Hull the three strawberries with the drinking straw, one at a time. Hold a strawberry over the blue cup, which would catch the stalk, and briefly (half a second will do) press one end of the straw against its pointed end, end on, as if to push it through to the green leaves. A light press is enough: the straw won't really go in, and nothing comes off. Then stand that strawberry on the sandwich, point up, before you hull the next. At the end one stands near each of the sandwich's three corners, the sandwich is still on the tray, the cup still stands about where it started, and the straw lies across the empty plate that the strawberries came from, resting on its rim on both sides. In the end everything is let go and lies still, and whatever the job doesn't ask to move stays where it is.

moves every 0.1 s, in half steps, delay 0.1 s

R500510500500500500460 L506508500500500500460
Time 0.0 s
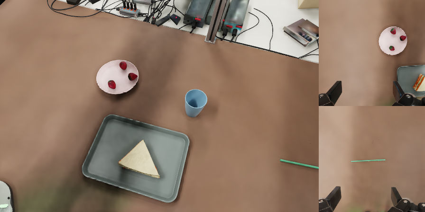C562 R650572298499600496596500474087e614522188 L415579389502600496594496466088e369525283

R500520498500500500460 L515516500500500500460
R501550496502494500460 L535540501500504500461
R501578494505490503460 L553560501500508500476
R501616488513470507472 L578592501500522500492
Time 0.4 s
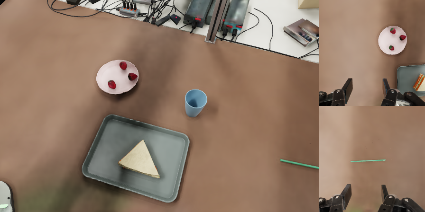C562 R651577299499600496597500475047e614522188 L418583389502600495593496464048e370525284

R497642479519452513481 L593616501500534500500
R491660469530432520491 L602636503500552502500
R487666460535418523500 L602648503498564501500
R486660457541410525500 L600652505499574504500
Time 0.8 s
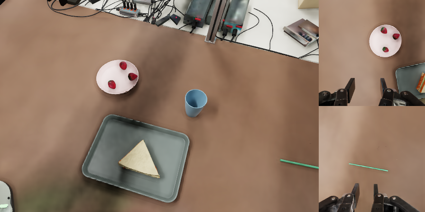C562 R653598300493600503600507502028e615522186 L431599388501600494586496449048e373527287

R484648459541410525500 L597652508499582504500
R481596468532436518500 L564602510501560504500
R481588479531438518500 L564600510501562504500
R479552495524456512500 L538556514503542503500
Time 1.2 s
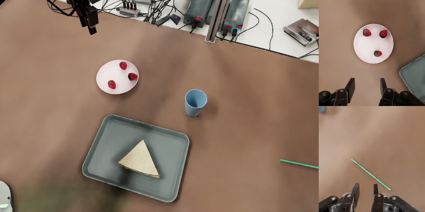C562 R653622294475596514586515548028e616522183 L447624387498600491560494420048e381532296

R484570500527444515500 L552572513503554503500
R488558505522458512500 L538548514503540503500
R493588504525446515500 L556580514501552502500
R496574507520458511500 L543560517501538502500
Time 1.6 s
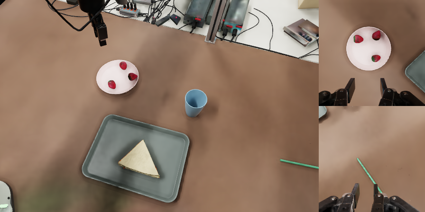C562 R651630293466592517572514568028e618522186 L452633387495600492542494410048e385535300

R497598505525446515500 L562588518501550502500
R498576508520458511500 L547562520501536502500
R499604506523448514500 L559588519501542502500
R499628504527438517500 L569610520501548502500
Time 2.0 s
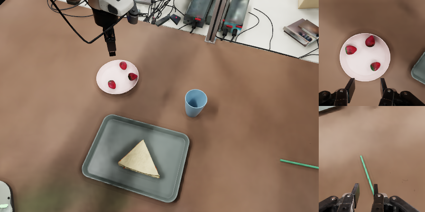C562 R650644291456588516551510585028e621525196 L459645387493599492523494403048e390541305

R501640504525444517500 L574624519502546500500
R507646506519454515500 L574632517502538500500
R507624512512472511500 L560616517502524500500
R502600517508486510500 L547596520502514500500
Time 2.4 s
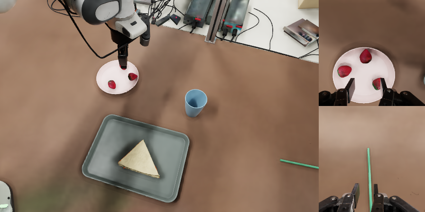C562 R650668288447584511523502597028e627532211 L469666386491599493502493400048e397550312

R498562522504494507500 L530562522504508501500
R500536523505500503500 L519536521504506499500
R501510521506502501500 L511512521504506499500
R501496519508502502500 L506498518504504499500
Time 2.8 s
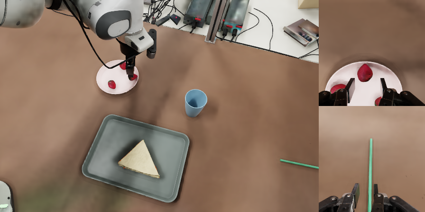C562 R650678289445583509520503598028e630538220 L472676387491599492500492400048e401557316

R502492517508502502500 L504492517504504501500
R502492515507502504500 L504492516504504501500
R501492513507502504500 L502494515504504501500
R499492512505502503500 L503496513504504501500
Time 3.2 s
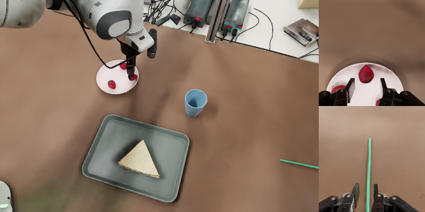C562 R650678290445583509520502598028e630539220 L473676387491599493500493400048e401557316

R499494510 L501496511
R499496506 L502498507
R497496503
hold
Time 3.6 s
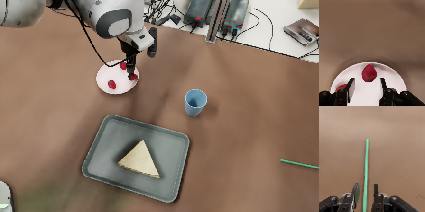C562 R650677291444582511521501598028e631539220 L473675389491599495499494400048e401557316

hold
hold
hold
hold
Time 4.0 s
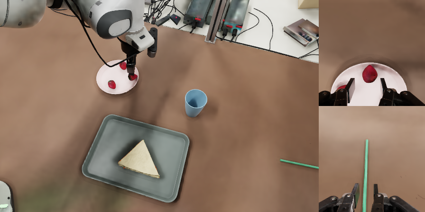C562 R650677291444582512521501598028e631539220 L473675389491599495498494400048e401558316

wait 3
R501512496 L499512496503502511500
R501526494 L498524493507504520500
R501540490 L500538492510504527500
R501554488 L502546492512500528500
R501558490 L500546498507498520500
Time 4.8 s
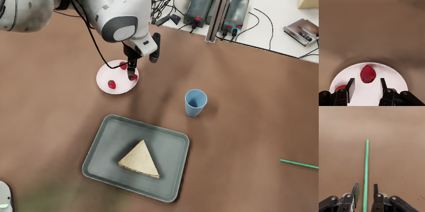C562 R650679291443581512521501598028e631540221 L473679387480598499495498400048e405561316

R503558495 L497540505505496512500
R504548499 L491528512503496505500
R506540501 L486520513503496503500
R507530504e517512506 L487510511
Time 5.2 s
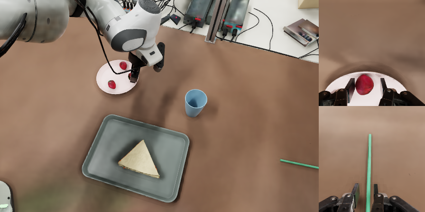C562 R649685289442581511521501598028e633542224 L473685386476597500494498400048e409565316

R507524506e518510502 L492508508
R507518504 L496504507
R510516501 L497504505
R511514499 L497504505
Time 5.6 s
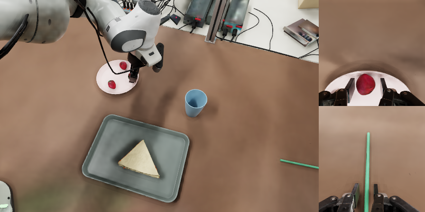C562 R649687290442581513522500598028e634543224 L472686387475597500494499400048e409565316

R509514498 L497504505
R507516498 L497504505
R507516498 L497504505
R507514498 L497504505
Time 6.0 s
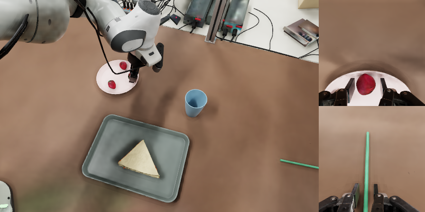C562 R649687290443581513522500598028e635543224 L472686387475597500495499400048e409565316

R505510495
R505506495
R503504495
R503504495
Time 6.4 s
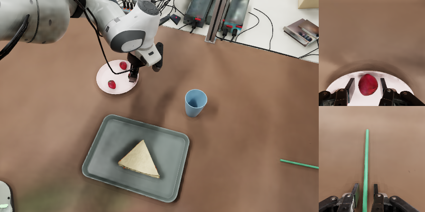C562 R650688290443582512521500598028e635544224 L472686388475597501496500400048e409566316

R503504495 L499498496
R503504497 L499498496
R501504496 L499498496
R501504496
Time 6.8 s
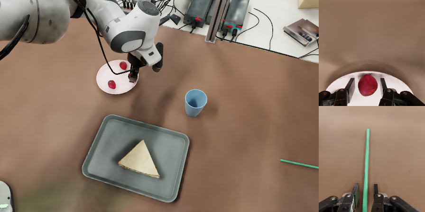C562 R650688290444582512521500598028e635544224 L472687388475597501496500400048e409566316

R501504496
R501504496 L498496500
R501504496 L498496500
R501504496 L498496500
R501504496500502500472 L498496500500500500460
R501504496500502500472 L498496500500500500460
R501504496498502500473 L498496500500500500460
R497504495498500500488 L498496500500500500467
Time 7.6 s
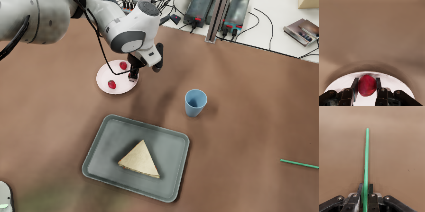C562 R651688290444582512521500598009e635544224 L472687388475597501496500400032e409566316

R495504497498500500494 L498496500500500500469
R495504497498500500495 L499496498500500500469
R495504497498500500495 L499498498500500500469
R495504497
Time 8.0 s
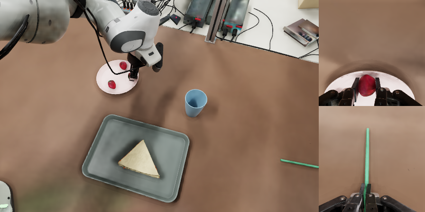C562 R651688290444582512521500598005e635544224 L472686388475597501496500400031e409565316

R495504497
R495504497
R493504496
R493492496 L502490500
R493480496 L502478500
R480450497498502501495 L516448494500502500490
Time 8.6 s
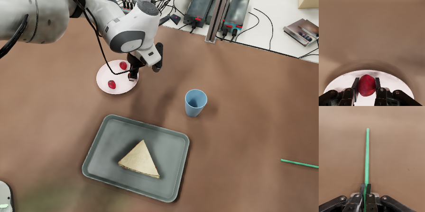C562 R651688290444582512521500598005e635543224 L472685388475597501496500400031e409564315

R468420498 L526422486500504500490
R427386504488512505495 L561400462500520498490
R386354510482524508495 L595388443501536496490
R348338515468536511495 L624392424503556495490
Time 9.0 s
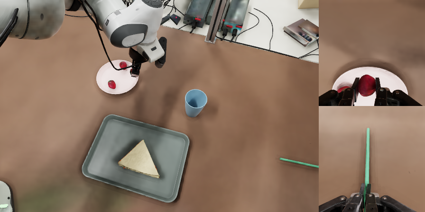C562 R646682291443582509527508596005e631540221 L479673385478597505489503401031e409560311

R325336514461544515495 L639402415505570495490
R314346511454552517495 L646418411507578496490
R315360507450556518495 L648432413508582494490
R319374508448560520495 L653446417508582494490
